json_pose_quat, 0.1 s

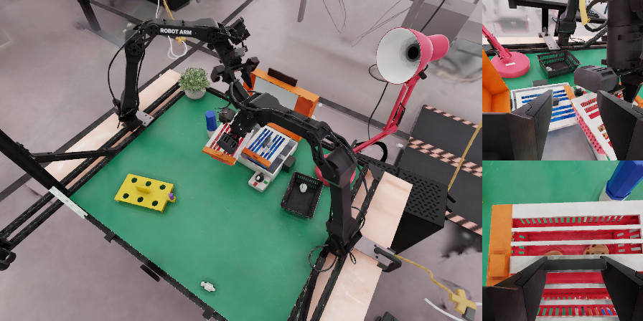R 90 20 156, -6 49 -87, 99 11 -1, 46. L 234 54 261, -41 -83 -37, -91 38 16, 38. Camera -389 -344 914, 46 31 -83, 55 -83 0
{"right": {"position": [0.090, 0.020, 0.156], "rotation": [0.191, -0.645, -0.721, -0.167], "gripper": 0.046}, "left": {"position": [0.234, 0.054, 0.261], "rotation": [0.500, 0.497, -0.663, 0.252], "gripper": 0.038}}

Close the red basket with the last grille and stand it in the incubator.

{"right": {"position": [0.117, 0.028, 0.159], "rotation": [0.191, -0.656, -0.709, -0.175], "gripper": 0.000}, "left": {"position": [0.264, 0.058, 0.272], "rotation": [0.492, 0.521, -0.645, 0.264], "gripper": 0.033}}
